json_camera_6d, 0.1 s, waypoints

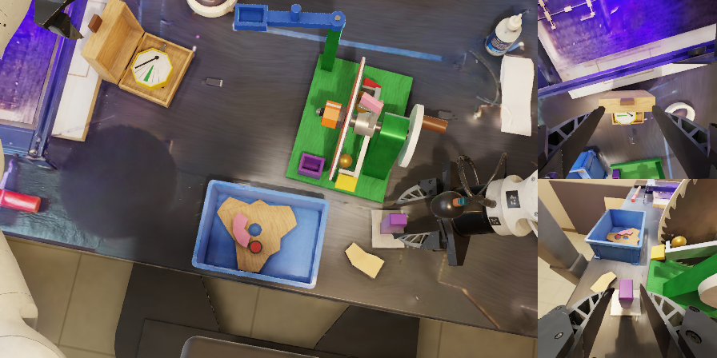R 194 63 1001, -71 15 69, 0 -98 22, 45. L -278 -254 1013, 10 27 96, 42 -89 20, 79. Camera 1068, 0 -23 -97
{"right": {"position": [0.194, 0.063, 1.001], "rotation": [-0.704, -0.161, -0.692, 0.004, -0.975, 0.222], "gripper": 0.045}, "left": {"position": [-0.278, -0.254, 1.013], "rotation": [-0.903, -0.381, 0.200, 0.418, -0.886, 0.202], "gripper": 0.079}}

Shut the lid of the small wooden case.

{"right": {"position": [0.195, 0.063, 1.000], "rotation": [-0.704, -0.161, -0.692, 0.004, -0.975, 0.223], "gripper": 0.047}, "left": {"position": [-0.278, -0.254, 1.019], "rotation": [-0.910, -0.352, 0.219, 0.395, -0.896, 0.203], "gripper": 0.080}}
